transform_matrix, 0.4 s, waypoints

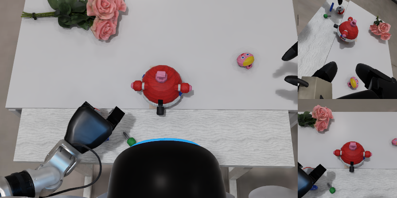R 299 -250 204, 13 82 -55, 89 15 43, 30, tips -10 57 127, -14 96 124, -48 36 55. L 225 153 91, 38 -8 -92, 51 -82 28, 60, tips 23 48 125, 22 118 131, 51 47 52. Camera -1 2 845, 35 5 -93, -1 -100 -6
right matrix: -0.437 0.890 0.130 0.299 0.547 0.148 0.824 -0.250 0.714 0.431 -0.551 0.204; gripper: 0.030; thumb: -0.010 0.057 0.127; index: -0.014 0.096 0.124; middle: -0.048 0.036 0.055
left matrix: 0.775 0.507 0.377 0.225 0.572 -0.816 -0.080 0.153 0.267 0.278 -0.923 0.091; gripper: 0.060; thumb: 0.023 0.048 0.125; index: 0.022 0.118 0.131; middle: 0.051 0.047 0.052

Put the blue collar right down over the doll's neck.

right matrix: -0.438 0.890 0.130 0.299 0.547 0.149 0.824 -0.250 0.713 0.432 -0.552 0.204; gripper: 0.037; thumb: -0.010 0.058 0.127; index: -0.014 0.095 0.124
left matrix: 0.796 0.401 0.453 0.206 0.460 -0.887 -0.024 0.162 0.393 0.228 -0.891 0.070; gripper: 0.066; thumb: 0.023 0.049 0.125
